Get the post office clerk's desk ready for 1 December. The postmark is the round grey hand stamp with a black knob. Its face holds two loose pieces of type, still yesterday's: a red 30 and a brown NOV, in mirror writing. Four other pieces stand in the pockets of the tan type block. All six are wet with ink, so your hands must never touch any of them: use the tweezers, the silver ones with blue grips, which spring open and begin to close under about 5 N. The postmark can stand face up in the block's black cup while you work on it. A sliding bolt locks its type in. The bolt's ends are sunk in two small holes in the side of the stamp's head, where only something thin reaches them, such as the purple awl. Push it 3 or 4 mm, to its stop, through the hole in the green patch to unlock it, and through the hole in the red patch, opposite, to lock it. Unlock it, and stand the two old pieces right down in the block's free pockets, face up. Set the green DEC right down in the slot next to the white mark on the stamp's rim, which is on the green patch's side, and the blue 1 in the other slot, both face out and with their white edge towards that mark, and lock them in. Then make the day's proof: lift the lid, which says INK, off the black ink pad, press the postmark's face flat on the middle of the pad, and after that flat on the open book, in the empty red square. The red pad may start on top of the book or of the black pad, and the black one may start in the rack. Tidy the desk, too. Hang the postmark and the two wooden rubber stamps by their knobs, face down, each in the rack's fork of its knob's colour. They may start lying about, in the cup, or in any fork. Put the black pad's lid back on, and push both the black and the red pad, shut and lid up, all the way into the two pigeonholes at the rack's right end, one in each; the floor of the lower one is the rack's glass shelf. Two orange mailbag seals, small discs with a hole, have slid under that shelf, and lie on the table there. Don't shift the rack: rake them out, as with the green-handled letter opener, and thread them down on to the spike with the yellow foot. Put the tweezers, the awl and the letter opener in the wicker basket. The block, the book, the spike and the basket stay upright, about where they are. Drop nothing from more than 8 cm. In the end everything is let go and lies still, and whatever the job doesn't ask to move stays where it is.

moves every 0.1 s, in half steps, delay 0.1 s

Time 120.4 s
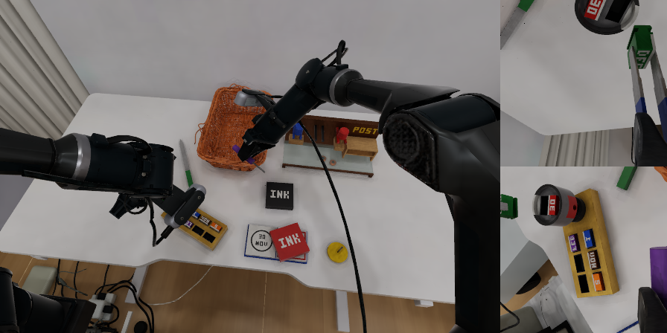C556 R498625339441579482554556563013 L449621318463582544433508427017

L519534526498534518490
L512524515498516504490
L511520507500510496490
L506514503499506494490
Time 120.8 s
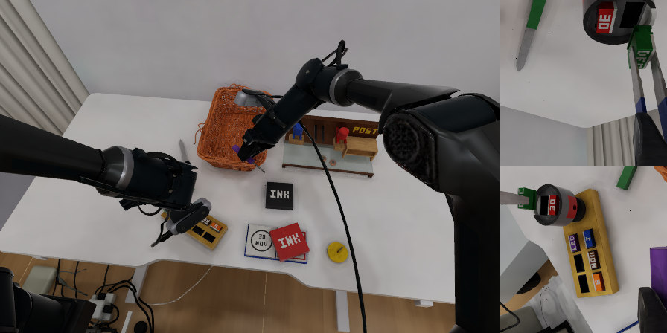C556 R498625339441579482554556563013 L450625321461579548423501436017

L504512502499504494490
L500510500
L500508500
L498508500
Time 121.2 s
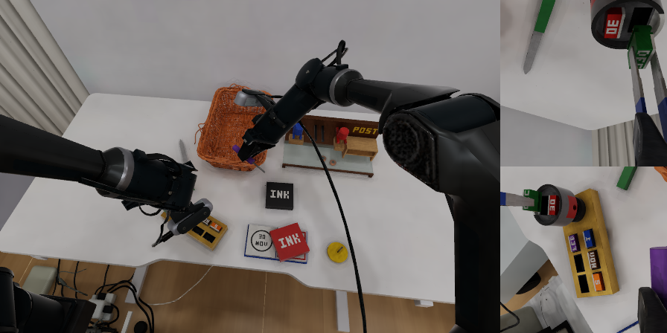C556 R498625339441579482554556563013 L451625322463579549422502438017

L498508500
L500506500
hold
hold
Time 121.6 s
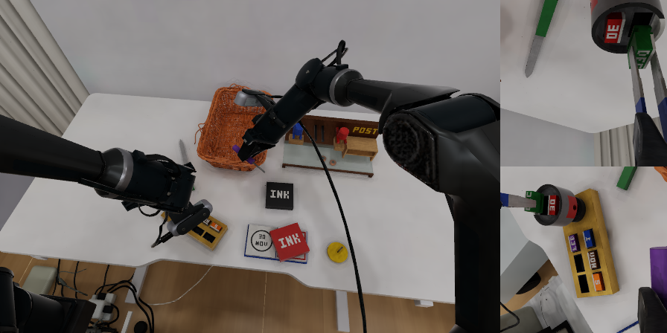C556 R498625339441579482554556563013 L451626321465580549421503438017

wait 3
L500502500
hold
L500506498498500500490
L500508498
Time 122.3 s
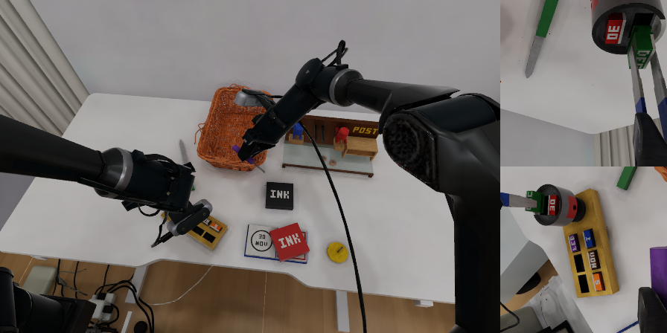C556 R498625339441579482554556563013 L451627321465580548421503438017

L500508498
L500508498
L500506500
L500504500
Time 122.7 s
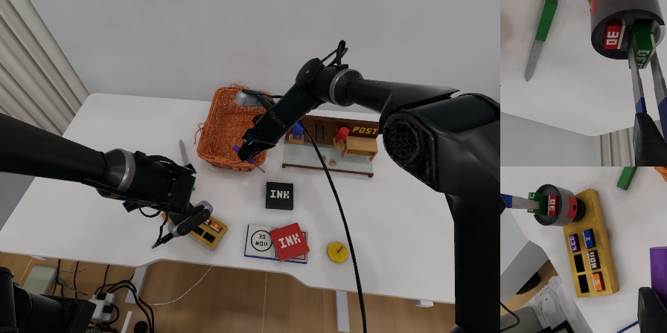C556 R498625339441579482554556563013 L451628321465580548421502439017

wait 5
L500500498
L500500498
L498500496
L498502498
hold
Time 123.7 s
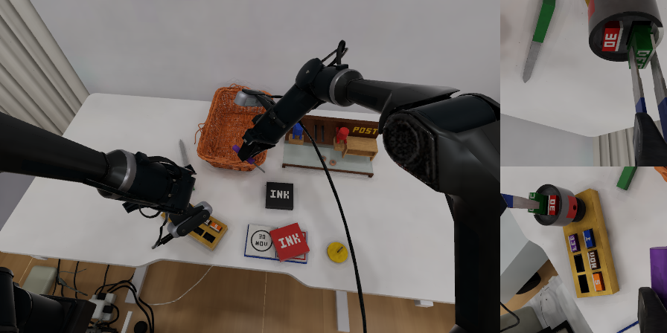C556 R498625339441579482554556563013 L451628321464580548421502438017

hold
L500502500
hold
L500502498
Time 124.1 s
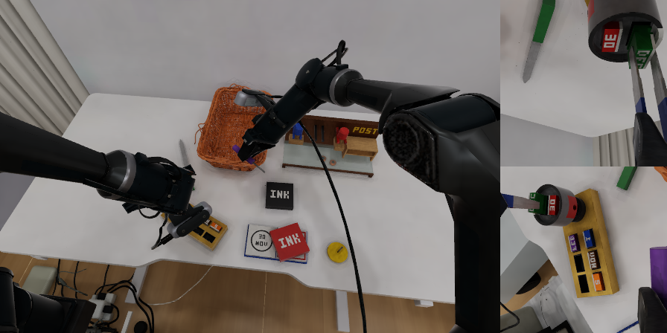C556 R498625339441579482554556563013 L451628321465580548421502438017

L500504498
hold
hold
L500504500
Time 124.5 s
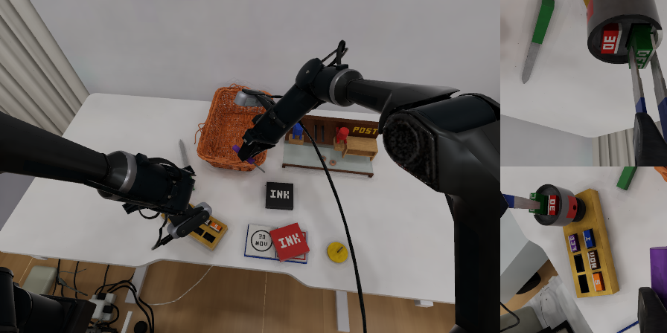C556 R498625339441579482554556563013 L451629321465580548421502438017

L500504500
L500506500
L500506500
L500504500
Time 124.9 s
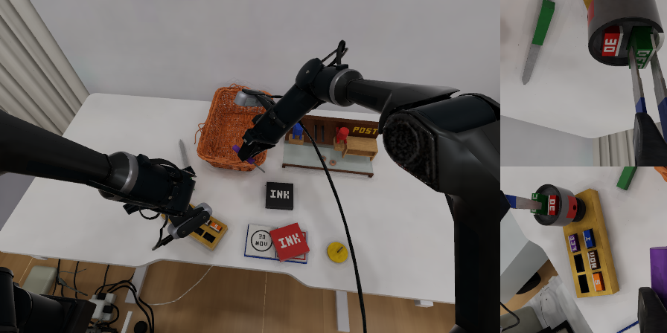C556 R498625339441579482554556563013 L451630321465580548421502438017

hold
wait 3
L500502500
L500504500
L502508500
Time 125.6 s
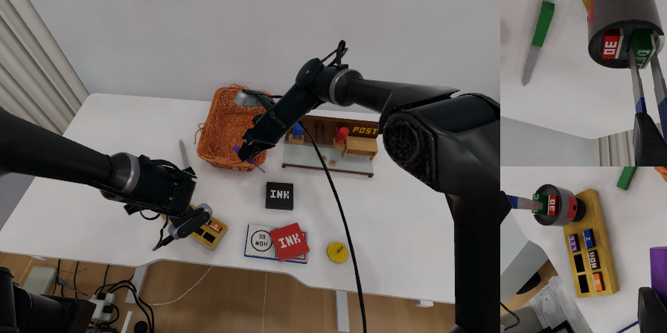C556 R498625339441579482554556563013 L451630321465580548421502438017

L502510500
L502510500498498498490
L500510500
L500508500
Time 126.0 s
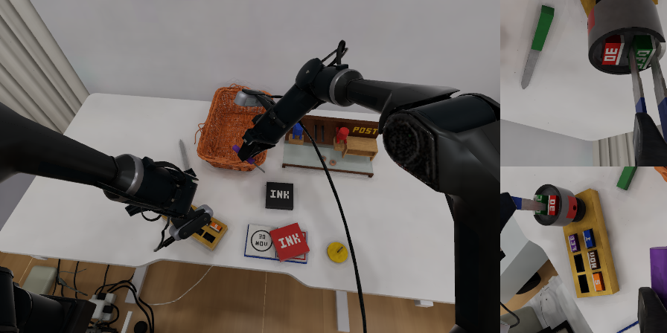C556 R498625339441579482554556563013 L451631321465581547421502438017

L502504500
hold
hold
L500500500500500500514
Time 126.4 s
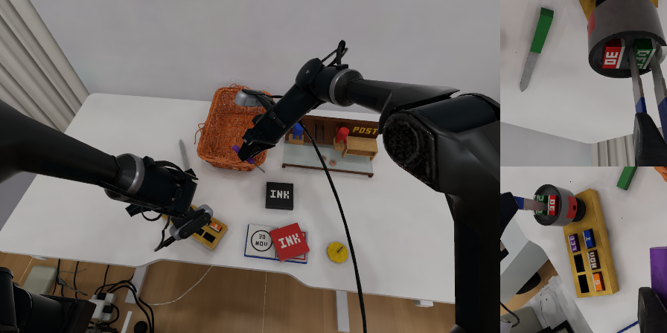C556 R498625339441579482554556563013 L451632321465581547422502438017

hold
L500500500500500500496
L500500500500500500490
hold
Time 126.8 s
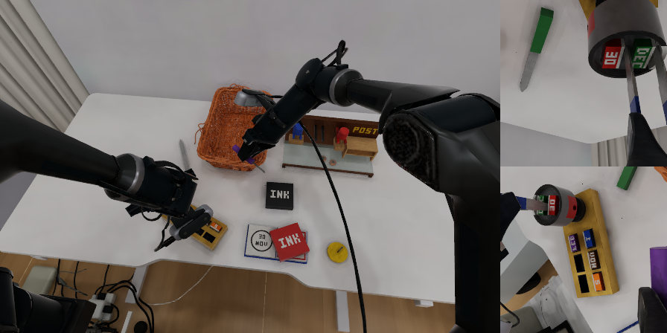C556 R498625339441579482554556563013 L451632321465581547422502438021

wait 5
L500492500
L500482500
L513462509506502499500
L524444517514504500500
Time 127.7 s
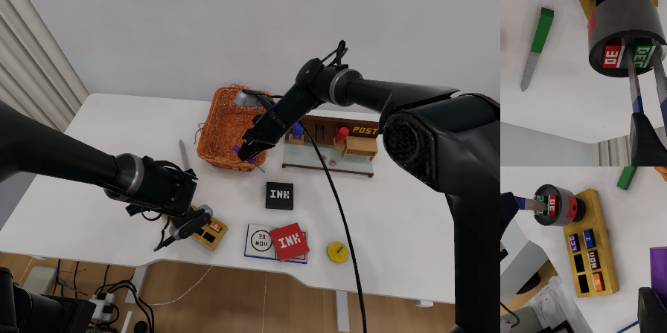C556 R498625339441579482554556563013 L451631321465581547421502438021

L527462521512502501500
L524488519508502499500
L516500514
L511504511500500500500
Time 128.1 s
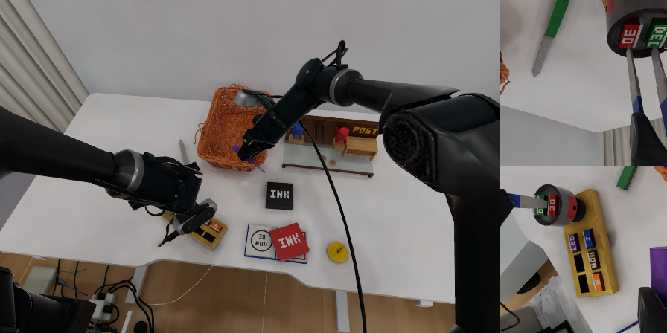C556 R498625339441579482554556563013 L453628323465579551421504439021

L511502509
L511502507
L509500505
L508500503
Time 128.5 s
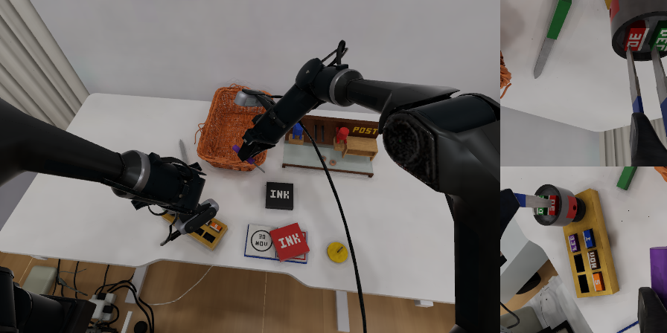C556 R498625339441579482554556563013 L454629324464579550421503439021

L508498503
L508498503
L508498503
L508498503
L508498503
L506498503
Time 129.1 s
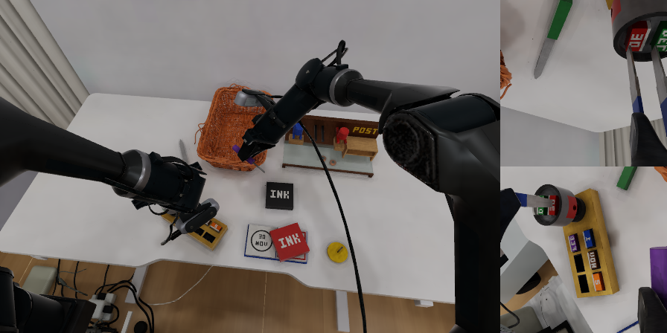C556 R498625339441579482554556563013 L454629324465579551421504439021

hold
hold
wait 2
L498502500498500500500
L498504500496500500500
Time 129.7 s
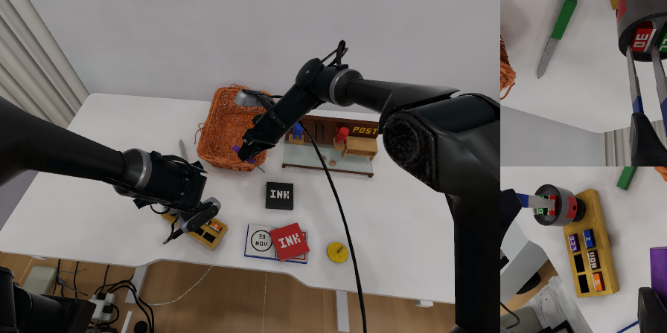C556 R498625339441579482554556563013 L455629324465579551421504439021

L500506500
L500508500496500498500
L500506502
L500504502
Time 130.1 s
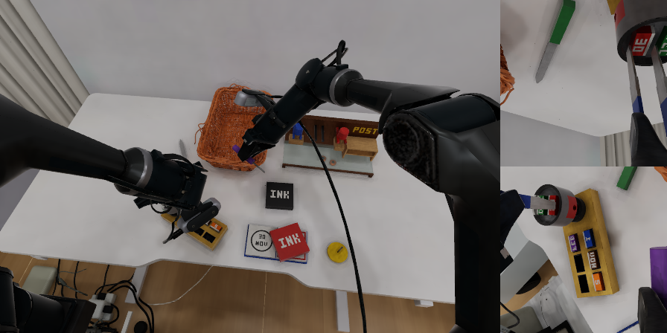C556 R498625339441579482554556563013 L455630324465580549421503439021

hold
L500502500
L500504500498500500500
hold
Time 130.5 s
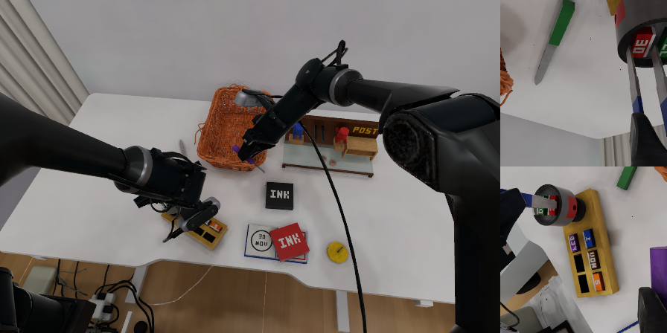C556 R498625339441579482554556563013 L455630325465580548421503438021

L500504500
L500504502
L500506502
L500506502
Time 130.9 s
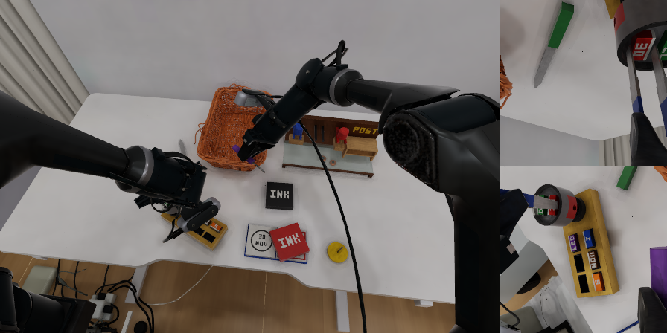C556 R498625339441579482554556563013 L454631325465581547421502438021

L500504502
hold
hold
hold
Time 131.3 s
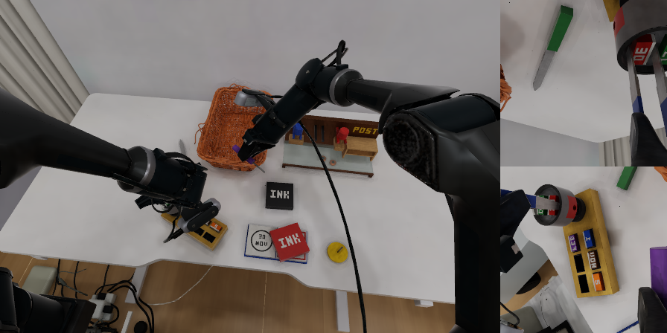C556 R498625339441579482554556563013 L454632325465581547421502438021

L500502502500500500500
L498504502
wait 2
L500500500500500500488
L500500500500500500488
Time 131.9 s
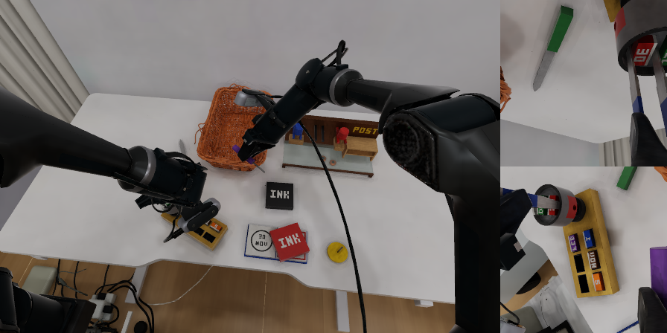C556 R498625339441579482554556563013 L454632325465581547421502438017

L500500500500500500493
L500500500500500500493
L500500500500500500492
L500492500
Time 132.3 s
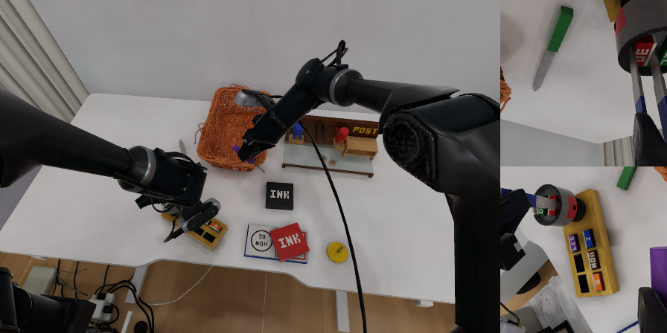C556 R498625339441579482554556563013 L454632325465581547421502438017

L500486500
L500478500
L500468500
L507448491500494500490
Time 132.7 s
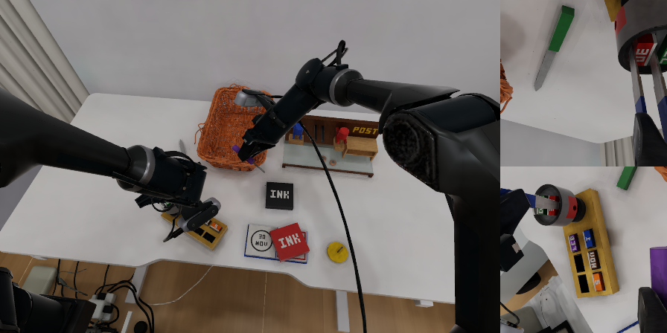C556 R498625339441579482554556563013 L455631325466581547421502439017

L514430482498490500490
L543446455496476500490
L568470429494466501490
L582522412492458501490
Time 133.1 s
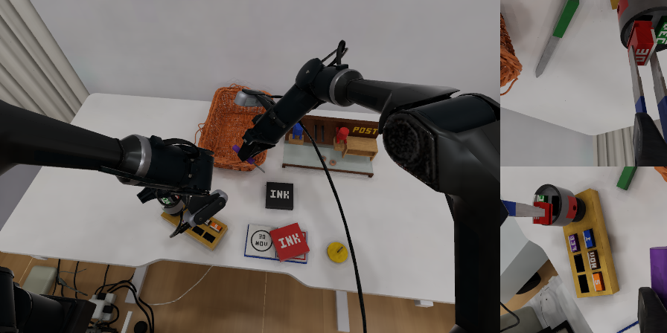C556 R498625339441579482554556563013 L460623322463581544426502433017

L583564406490454503490
L567586418493458505490
L552588431494464503490
L527564455498478502490
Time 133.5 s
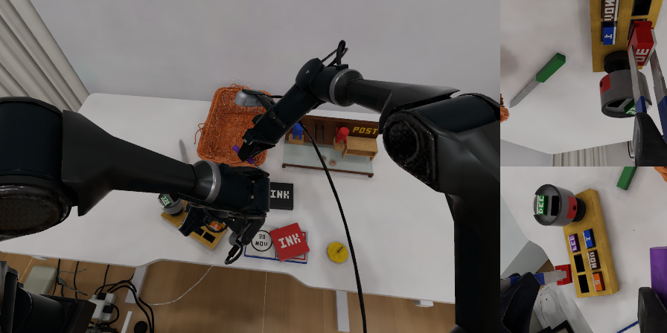C556 R498625339441579482554556563013 L475635308453583531444499417017

L511540473500490502490
L502520486
L505512491502500500490
L505508491
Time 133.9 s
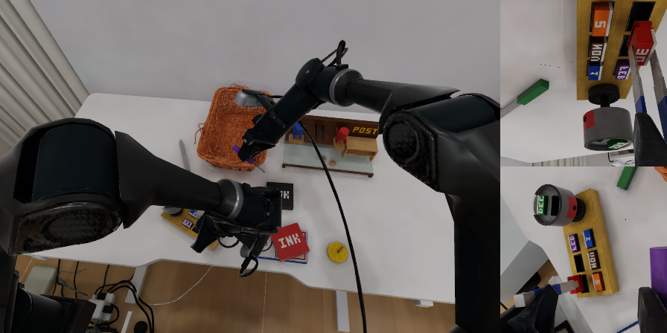C556 R498625339441579482554556563013 L476641305450582529448499414017

L503504494
L504502496
L502500496
L502500496
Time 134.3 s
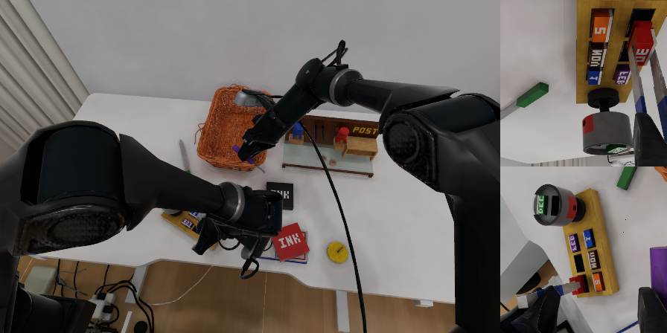C556 R498625339441579482554556563013 L476642305451582529448499414017

L502498496
L502498496
hold
hold
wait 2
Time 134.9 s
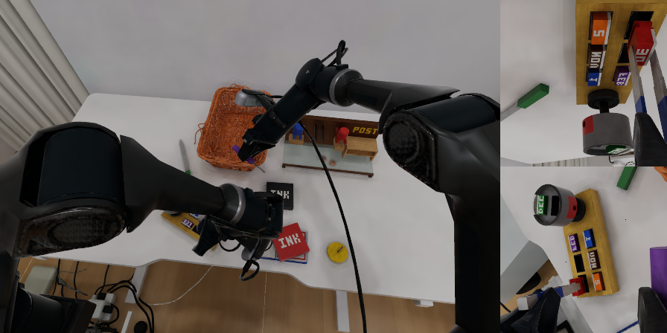C556 R498625339441579482554556563013 L476642304451582530448499415017

hold
L498502500
L498504498
L498506498502502500490
L498510498
L498510498
L498510498500502502490
L496508496
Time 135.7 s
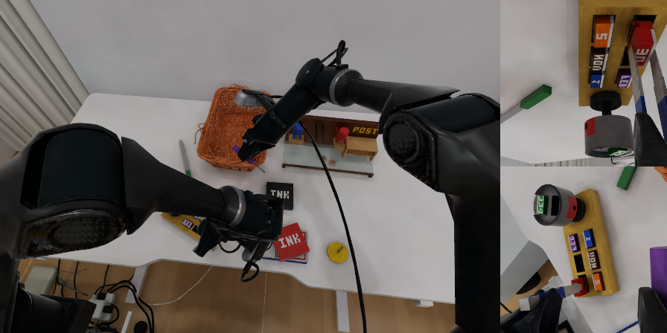C556 R498625339441579482554556563013 L477642304452582531447501415017

L496506496
L496506498
L496506498
L496506498502502502490
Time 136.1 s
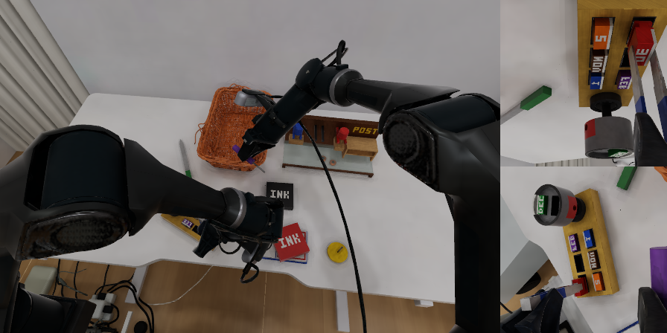C556 R498625339441579482554556563013 L477643304451582531447501415017

L496506498
L498506498
L500506498
L500506500
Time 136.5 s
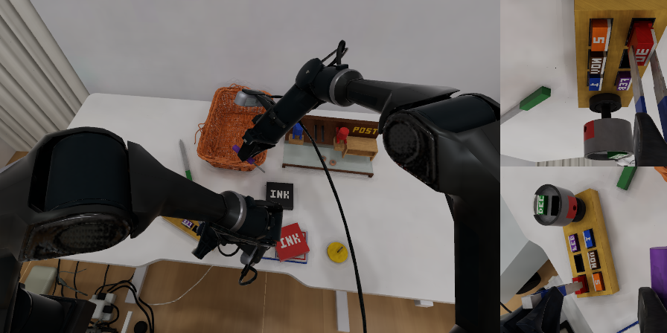C556 R498625339441579482554556563013 L476644304451581532446501416017

L500504500
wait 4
L500504500
L500506500
L500510500
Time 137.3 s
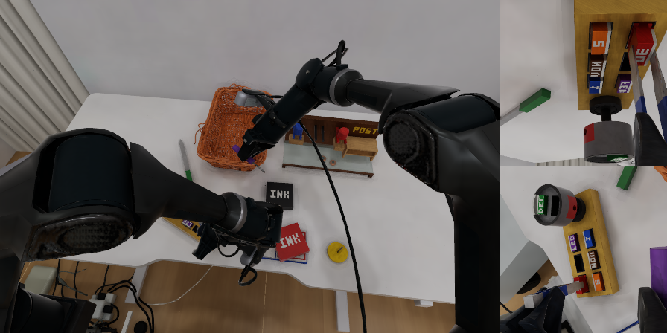C556 R498625339441579482554556563013 L476645304451581533446501416017

L500512500
L500512500
L500512500
L500508500
